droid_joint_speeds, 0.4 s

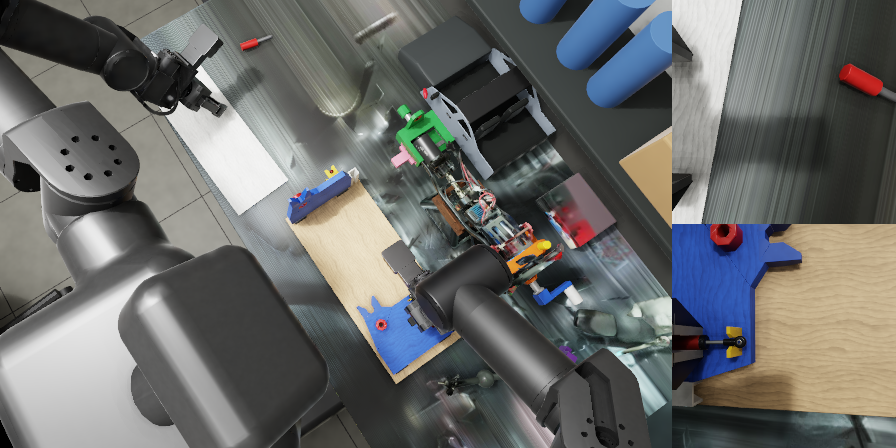R joints -93 -21 125 -110 -80 63 -5, 310 -123 51, 0 -12 -99, 100 2 0, 11. L joints -61 103 -120 -108 97 7 15, 183 537 19, 31 9 -95, 24 -97 -1, 81. Camera 157 -29 1026, 10 16 -98, 84 -55 0

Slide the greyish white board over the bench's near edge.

[0.01, 0.00, -0.01, 0.00, 0.00, -0.01, 0.00, 1.00, -0.05, -0.23, 0.19, 0.32, -0.21, 0.35, -0.31, 0.25]
